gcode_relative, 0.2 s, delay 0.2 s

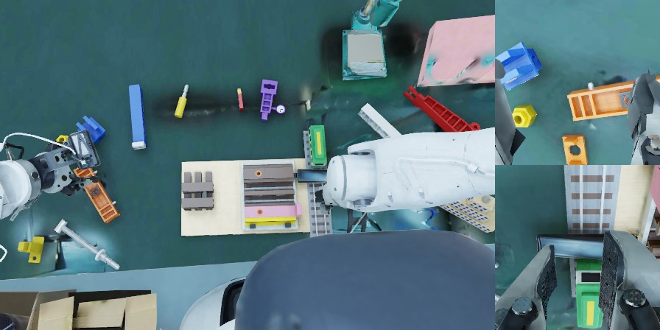R 321 -147 124, 0 -1 -100, 4 100 -1, 26. L 437 371 173, 41 -44 -80, -91 -28 -31, 67. Camera 170 52 1050, 26 -2 -97, -7 -100 0

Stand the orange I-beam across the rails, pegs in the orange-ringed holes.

T1 G91 G1 X0.0 Y0.0 Z0.0 A0.0 B0.0 C0.0 S25.9
T2 G91 G1 X-2.4 Y4.3 Z-10.7 A3.9 B0.7 C-6.9 S66.3
